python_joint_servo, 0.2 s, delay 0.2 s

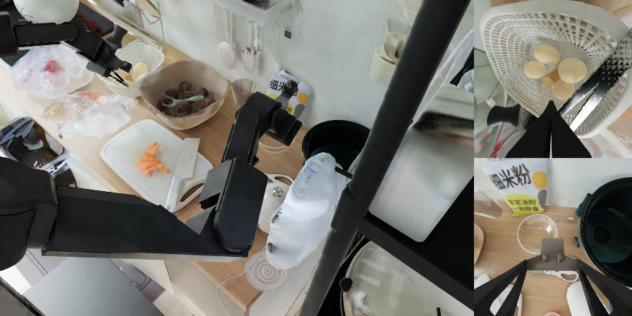R joints -52 26 50 -69 -50 -23 64, 625 -221 155, 50 6 -86, 10 -99 -2, 79. L joints 51 -48 -64 74 16 -36 -50, 533 374 93, 46 21 -86, -84 -20 -50, 0. Camera 13 -628 940, 47 42 -78, 67 -74 0
right.servo_j([-0.907, 0.460, 0.871, -1.201, -0.878, -0.400, 1.116])
right.gripper.move(0.079)
left.servo_j([0.893, -0.842, -1.124, 1.286, 0.281, -0.631, -0.880])
left.gripper.move(0.000)

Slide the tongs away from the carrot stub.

right.servo_j([-0.972, 0.481, 0.838, -1.063, -0.887, -0.405, 1.113])
right.gripper.move(0.060)
left.servo_j([0.886, -0.844, -1.128, 1.282, 0.285, -0.639, -0.879])
